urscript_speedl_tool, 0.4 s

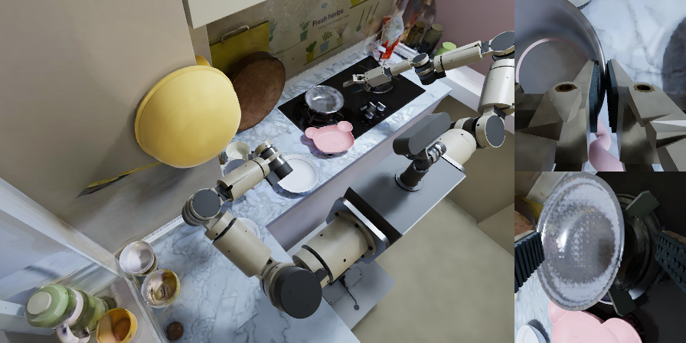R 431 918 1059, -69 68 25, 72 64 24, 75. L -20 969 628, -12 93 34, 99 10 10, 5. Camera 1070, 0 84 54, 100 0 0

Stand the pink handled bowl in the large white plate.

speedl(in_tool([0.000, 0.000, 0.000, 0.00, 0.00, 0.00]), a=5) # right
rq_move(1) # right
speedl(in_tool([0.020, -0.008, -0.055, 0.00, 0.00, 0.00]), a=5) # left
rq_move(255) # left
